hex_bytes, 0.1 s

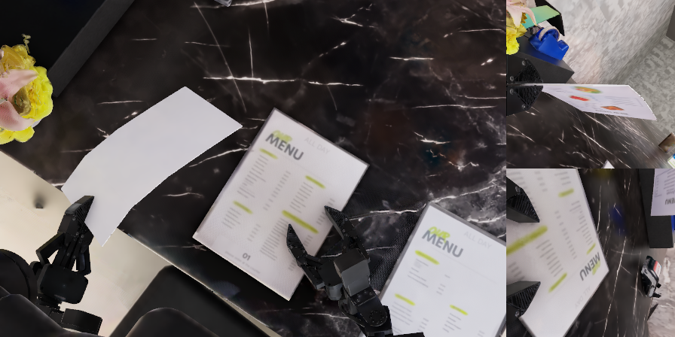R 105 1153 154, -39 49 78, 89 0 45, 70. L -274 1013 161, 29 12 95, 60 75 -28, 2. Camera 1172, 0 98 21, 100 0 0

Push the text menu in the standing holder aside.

8337B686680080080050D81C7DD8137B481172DFFF
